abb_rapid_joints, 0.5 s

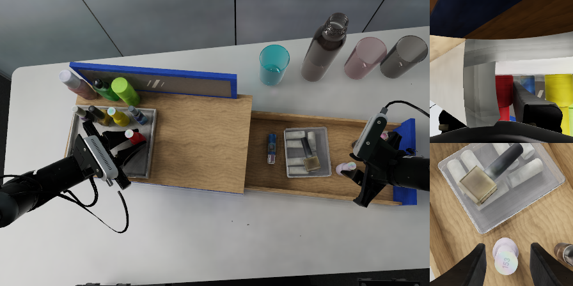R joints -7 96 -38 46 33 -104, 288 -257 77, 23 36 -90, 84 -55 0, 37. L joints 19 111 -40 86 -61 -25, 357 210 136, 50 -75 -43, 84 54 2, 25. Camera 196 -1 780, 22 6 -97, -4 -100 -7
T_ROB_R: MoveAbsJ [-6.8,96.1,-37.9,45.6,32.8,-103.6], vmax, fine, tool0;
T_ROB_R: g_MoveTo 37.0;
T_ROB_L: MoveAbsJ [19.4,111.3,-39.6,85.9,-60.6,-24.5], vmax, fine, tool0;
T_ROB_L: g_MoveTo 24.9;

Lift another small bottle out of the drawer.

T_ROB_R: MoveAbsJ [-6.5,95.3,-38.1,44.6,33.5,-102.5], vmax, fine, tool0;
T_ROB_R: g_MoveTo 12.4;
T_ROB_L: MoveAbsJ [20.3,110.2,-39.2,87.2,-60.4,-26.6], vmax, fine, tool0;
T_ROB_L: g_MoveTo 41.9;
